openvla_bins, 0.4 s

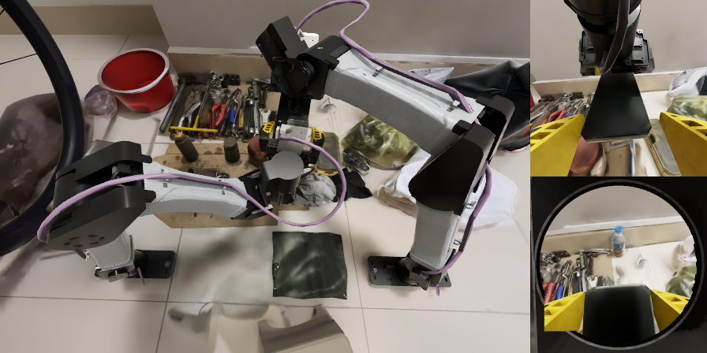R 90 -255 549, 18 -42 89, 98 17 -11, 81. L 69 -118 510, 20 -87 45, 98 17 -10, 94. Camera 613, -1 -46 -89

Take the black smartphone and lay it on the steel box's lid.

128 128 128 128 128 128 108 128 128 129 128 128 128 255
